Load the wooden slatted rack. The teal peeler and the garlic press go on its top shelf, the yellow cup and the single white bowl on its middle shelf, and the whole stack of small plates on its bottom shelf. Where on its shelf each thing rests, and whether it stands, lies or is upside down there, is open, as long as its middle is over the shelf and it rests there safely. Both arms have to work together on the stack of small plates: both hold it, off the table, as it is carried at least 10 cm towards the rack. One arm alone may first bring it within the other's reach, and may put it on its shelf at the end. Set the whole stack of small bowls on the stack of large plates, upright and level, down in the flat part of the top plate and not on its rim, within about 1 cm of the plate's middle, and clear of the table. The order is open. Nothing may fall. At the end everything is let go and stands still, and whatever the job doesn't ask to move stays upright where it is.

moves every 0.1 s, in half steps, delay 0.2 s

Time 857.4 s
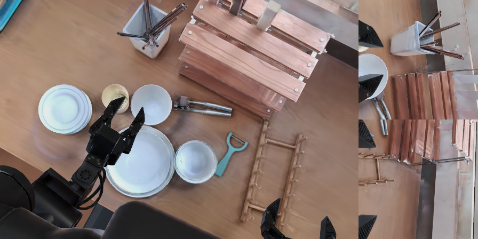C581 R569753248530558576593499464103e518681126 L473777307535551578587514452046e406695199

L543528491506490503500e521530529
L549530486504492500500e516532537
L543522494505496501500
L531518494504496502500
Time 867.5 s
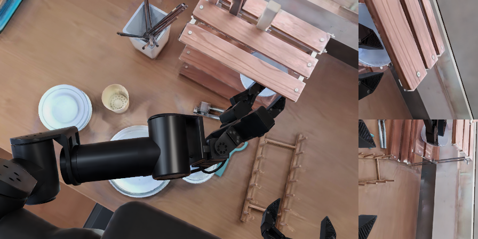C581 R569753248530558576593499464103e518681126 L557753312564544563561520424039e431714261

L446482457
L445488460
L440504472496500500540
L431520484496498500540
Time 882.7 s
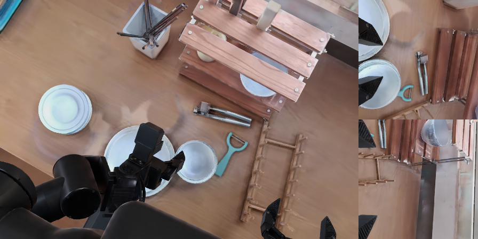C581 R569753248530558576593499464103e518681126 L496783278538584537587481454053e394702228

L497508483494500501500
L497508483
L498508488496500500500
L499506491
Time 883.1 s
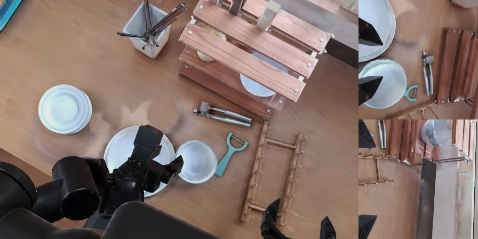C581 R569753248530558576593499464103e518681126 L495785276538586535587480455053e394702227

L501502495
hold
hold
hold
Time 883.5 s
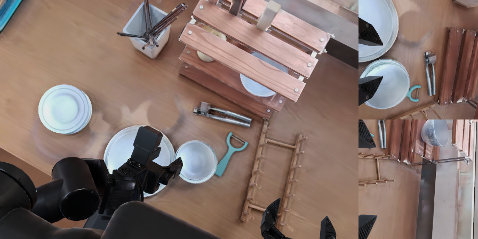C581 R569753248530558576593499464103e518681126 L494785275537586533587480455053e395702227

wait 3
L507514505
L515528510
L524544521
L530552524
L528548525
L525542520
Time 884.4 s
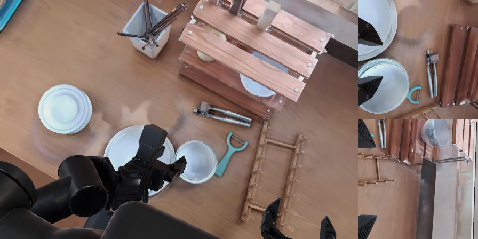C581 R569753248530558576593499464103e518681126 L497792276538587533587479455053e399705228

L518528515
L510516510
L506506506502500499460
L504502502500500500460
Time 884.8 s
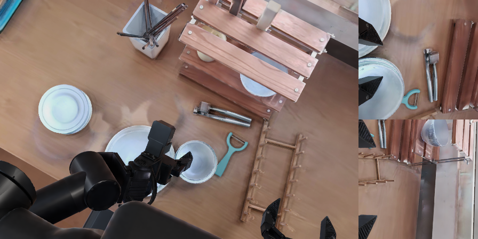C581 R569753248530558576593499464103e518681126 L501800280538587533587479455053e404709230

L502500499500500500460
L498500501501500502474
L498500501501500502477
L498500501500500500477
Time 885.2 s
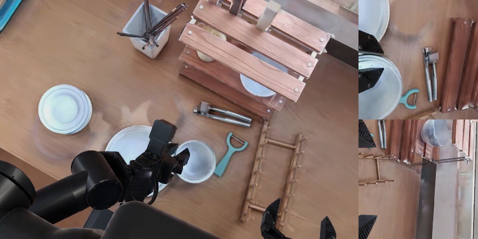C581 R569753248530558576593499464103e518681126 L502800280538587533587479456024e405709231

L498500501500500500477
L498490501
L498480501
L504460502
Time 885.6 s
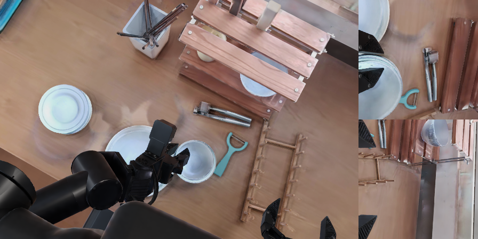C581 R569753248530558576593499464103e518681126 L502800280537587533587479455024e405709230

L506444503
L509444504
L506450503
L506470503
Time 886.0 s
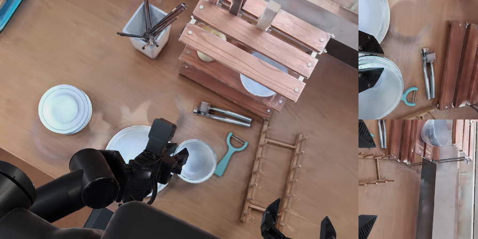C581 R569753248530558576593499464103e518681126 L501795280536587533587480455023e403708230

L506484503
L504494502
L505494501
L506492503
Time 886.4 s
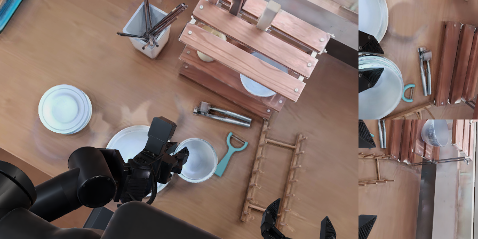C581 R569753248530558576593499464103e518681126 L501789280537587533587480455023e402707230

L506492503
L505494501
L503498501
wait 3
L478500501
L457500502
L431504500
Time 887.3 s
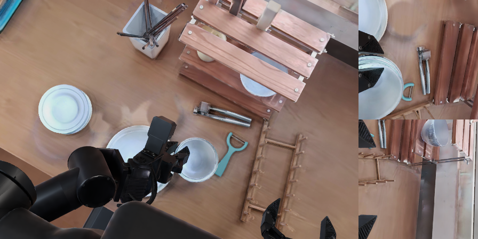C581 R569753248530558576593499464103e518681126 L501788280538587533587479456023e401707230

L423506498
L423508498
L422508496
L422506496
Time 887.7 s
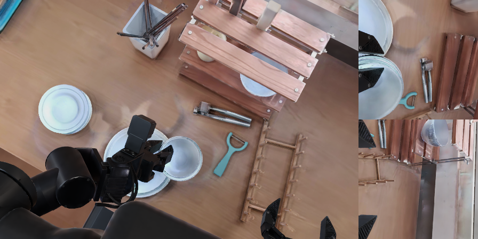C581 R569753248530558576593499464103e518681126 L490788281538586533587478456023e392701230

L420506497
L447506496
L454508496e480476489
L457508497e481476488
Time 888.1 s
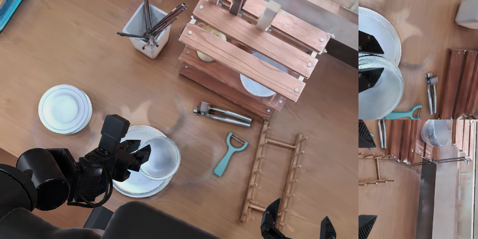C581 R569753248530558576593499464103e518681126 L476789281538586533587479456023e382693229

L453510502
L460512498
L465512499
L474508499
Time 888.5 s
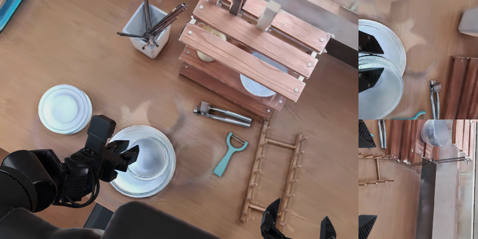C581 R569753248530558576593499464103e518681126 L469790281538586533587478456023e379689228

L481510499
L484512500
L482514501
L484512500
